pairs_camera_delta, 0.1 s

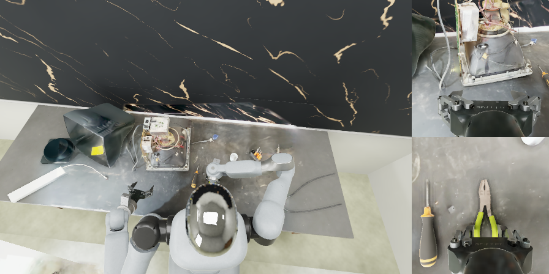R 49 300 1374, 1 39 92, 97 22 -11, 48. L -361 279 1206, 16 -37 92, 97 21 -9, 102. Camera 1347, 2 -51 -86

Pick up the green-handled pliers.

R: position x=+0 y=+0 z=+0 rotation rx=+0.1 ry=-0.1 rz=-0.1 grip=-42
